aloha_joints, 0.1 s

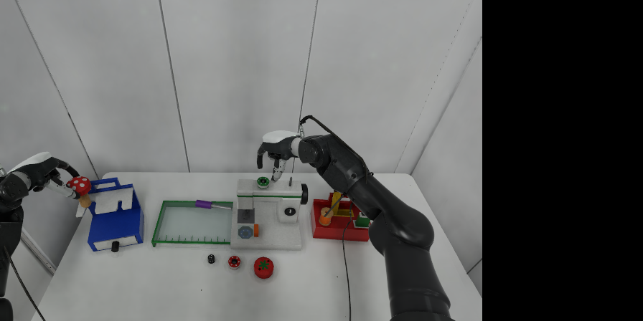R joints -80 -26 62 45 -5 3 37, 626 -63 219, -28 43 -86, 84 54 0, 52, tips -62 116 175, -56 190 167, -41 122 106, -59 127 97, -85 124 93. L joints -42 55 -1 14 34 26 -59, 545 448 252, 19 -41 -90, 94 35 3, 59, tips -4 112 189, -5 192 181, 5 124 115, 24 130 113, 45 130 116. Camera 9 5 828, 74 1 -67, 0 -100 -1
[-0.729, 0.959, -0.026, 0.249, 0.585, 0.453, -1.028, 0.63, -0.004, 0.112, 0.189, -0.005, 0.192, 0.181, 0.005, 0.124, 0.115, 0.024, 0.130, 0.113, 0.045, 0.130, 0.116, -1.391, -0.455, 1.088, 0.779, -0.089, 0.048, 0.654, 0.54, -0.062, 0.116, 0.175, -0.056, 0.190, 0.167, -0.041, 0.122, 0.106, -0.059, 0.127, 0.097, -0.085, 0.124, 0.093]

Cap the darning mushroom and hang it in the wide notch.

[-0.740, 0.923, 0.015, 0.286, 0.633, 0.453, -1.059, 0.14, -0.004, 0.112, 0.189, -0.005, 0.192, 0.181, 0.005, 0.124, 0.115, 0.024, 0.130, 0.113, 0.045, 0.130, 0.116, -1.391, -0.455, 1.088, 0.779, -0.089, 0.048, 0.654, 0.61, -0.062, 0.116, 0.175, -0.055, 0.190, 0.167, -0.041, 0.122, 0.106, -0.058, 0.127, 0.097, -0.085, 0.124, 0.093]
